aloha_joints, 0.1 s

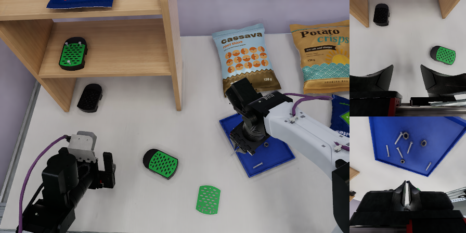R joints 29 103 72 -51 7 78, 295 -122 68, 18 -4 -98, -75 -65 -11, 6. L joints -11 37 16 -15 -4 -2, 234 269 88, 81 -9 -58, -11 -99 0, 82. Camera -14 -12 852, 46 9 -88, 4 -100 -8
[-0.191, 0.647, 0.281, -0.260, -0.061, -0.043, 0.93, 0.512, 1.804, 1.250, -0.885, 0.116, 1.364, 0.07]

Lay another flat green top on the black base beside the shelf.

[-0.191, 0.647, 0.282, -0.260, -0.061, -0.043, 0.93, 0.644, 1.800, 1.289, -0.883, 0.281, 1.264, 0.00]
